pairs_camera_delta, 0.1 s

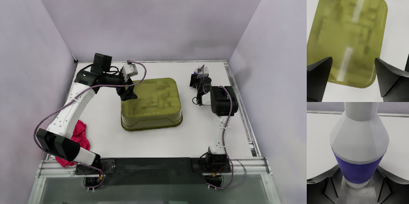R 295 -162 1154, -4 -74 67, 100 -5 0, 50. L -95 -62 804, 80 6 59, 30 81 -49, 79. Camera 949, -1 -51 -86

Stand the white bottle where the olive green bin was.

R: position x=+1 y=+0 z=+8 rotation rx=+0.6 ry=+1.2 rz=+1.0 grip=-42 | L: grip=+1
